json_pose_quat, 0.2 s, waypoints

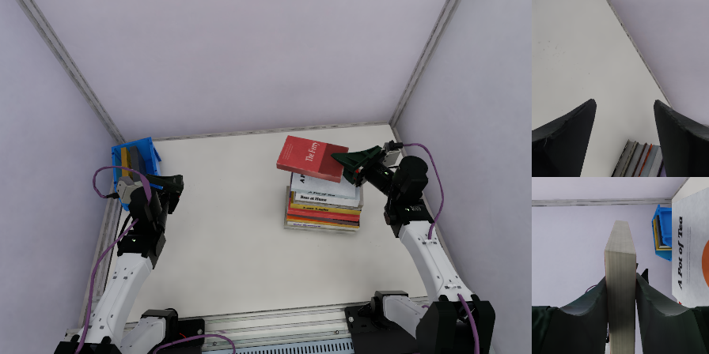R 357 -197 334, 83 56 -6, -3 -7 -100, 21. L 374 266 239, 94 10 -33, 34 -52 79, 52. Camera -101 14 976, 54 -2 -84, -7 -100 -2
{"right": {"position": [0.357, -0.197, 0.334], "rotation": [0.600, -0.649, 0.327, -0.333], "gripper": 0.021}, "left": {"position": [0.374, 0.266, 0.239], "rotation": [0.247, 0.697, 0.425, 0.521], "gripper": 0.052}}

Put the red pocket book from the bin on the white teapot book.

{"right": {"position": [0.366, -0.217, 0.316], "rotation": [0.607, -0.688, 0.278, -0.283], "gripper": 0.000}, "left": {"position": [0.406, 0.286, 0.235], "rotation": [0.210, 0.746, 0.373, 0.510], "gripper": 0.051}}
